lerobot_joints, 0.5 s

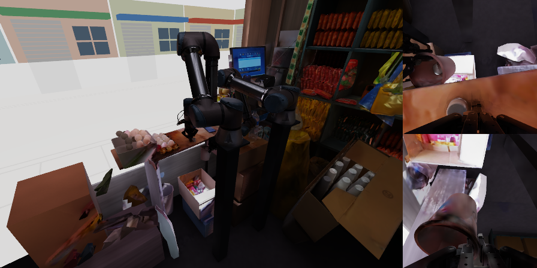R joints 102 -10 128 -217 -43 -79, 296 153 -62, -3 74 -67, -100 -7 -4, 10. L joints 73 -45 138 -182 -90 -10, 401 257 15, 0 0 -100, 11 99 0, 1. Camera -638 843 717, 73 -48 -48, -55 -83 0
{"right_j1.pos": 101.7, "right_j2.pos": -10.5, "right_j3.pos": 127.9, "right_j4.pos": -217.1, "right_j5.pos": -43.5, "right_j6.pos": -78.6, "right_grip.pos": 11, "left_j1.pos": 73.2, "left_j2.pos": -45.4, "left_j3.pos": 138.1, "left_j4.pos": -182.3, "left_j5.pos": -90.0, "left_j6.pos": -9.9, "left_grip.pos": 1}

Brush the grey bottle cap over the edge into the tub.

{"right_j1.pos": 101.7, "right_j2.pos": -10.5, "right_j3.pos": 127.9, "right_j4.pos": -217.1, "right_j5.pos": -43.5, "right_j6.pos": -78.6, "right_grip.pos": 0, "left_j1.pos": 71.3, "left_j2.pos": -45.4, "left_j3.pos": 138.2, "left_j4.pos": -182.4, "left_j5.pos": -90.0, "left_j6.pos": -5.6, "left_grip.pos": 0}
